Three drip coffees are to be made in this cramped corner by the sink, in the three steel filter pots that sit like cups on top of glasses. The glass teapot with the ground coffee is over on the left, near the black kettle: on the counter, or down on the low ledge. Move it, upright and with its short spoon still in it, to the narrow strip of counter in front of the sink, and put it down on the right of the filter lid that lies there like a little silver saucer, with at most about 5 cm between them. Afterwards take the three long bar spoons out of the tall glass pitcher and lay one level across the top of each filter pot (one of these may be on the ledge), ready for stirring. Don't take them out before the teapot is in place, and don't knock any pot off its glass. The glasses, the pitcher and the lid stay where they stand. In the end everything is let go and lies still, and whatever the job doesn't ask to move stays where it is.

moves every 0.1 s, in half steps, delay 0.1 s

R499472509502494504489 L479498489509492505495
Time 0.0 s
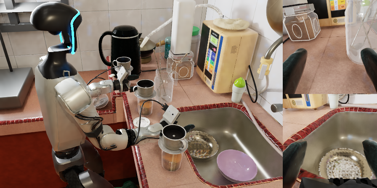C532 R551654450580510559558509419073e476636401 L505641507594504535534514407073e422640466

R499444521505488508489 L458498481515484509495
R500428523507486511494 L452492475520482510500
R495426527509482512488 L445488475522480506494
R492422528512480512489 L435490476520478505495
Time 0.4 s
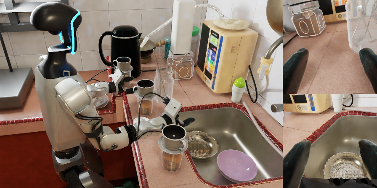C532 R551647452577513563561513422061e477635400 L498642504590506543541522411068e416640461

R489422529513480510493 L430492476518476504500
R486426527513480510488 L431490479517478499494
R485428521513480510489 L429496482515478495494
R486428519515478509494 L424500482512478491500
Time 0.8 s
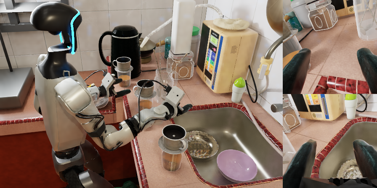C532 R549635457568514572569521431045e480634400 L484643501582505557552532421061e407638452

R489448514512484507500 L450498486510486492500
R488448512512484507494 L449504487505488491495
R484442511512482507494 L440516491501484491495
R482430515514478508500 L422526490499480490500
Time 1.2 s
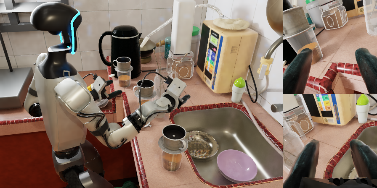C532 R546626460559513579575527440038e484631400 L474643499576499565562533429057e401635446

R487450510510484506500 L446516493499486490500
R486448508509484508500 L444520496495484490494
R483440508508482510500 L436530498490482489494
R480426509508478510500 L418540499487476487500
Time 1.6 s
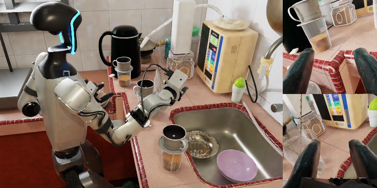C532 R544618462550512586579533449036e488628401 L464647498570495572570529434052e397632443

R484448507506482509500 L442530499490484489500
R490474501504490505500 L442534499486482492500
R497488498503496502500 L434544500480478490500
R501490498 L432548500479476492500
